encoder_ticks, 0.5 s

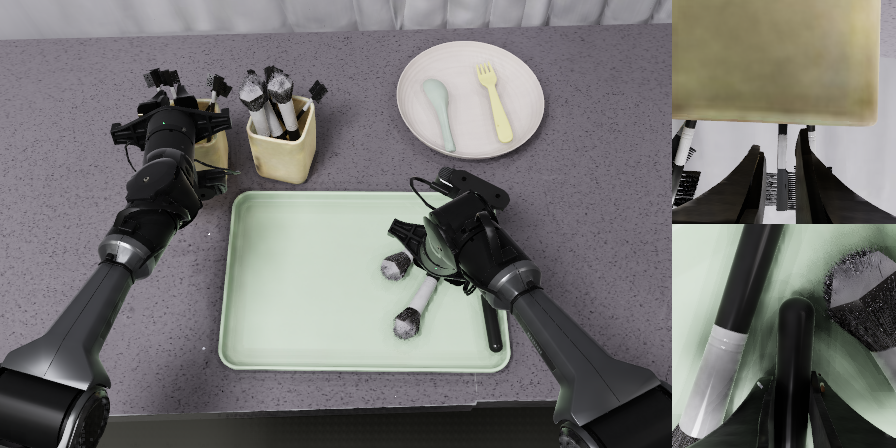R joints 26 110 -90 -8 62 58, 399 -130 17, 25 -2 -97, -47 -87 -10, 18. L joints -15 113 -94 67 23 105, 582 225 138, 91 14 -38, -16 99 -1, 21. Camera 8 -2 857, 47 1 -88, 1 -100 -1
2340,3304,1022,1961,2749,2707,18,1876,3335,984,2809,2313,3237,21

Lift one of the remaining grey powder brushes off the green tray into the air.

2340,3301,1013,1961,2760,2705,0,1873,3326,1004,2824,2323,3214,22
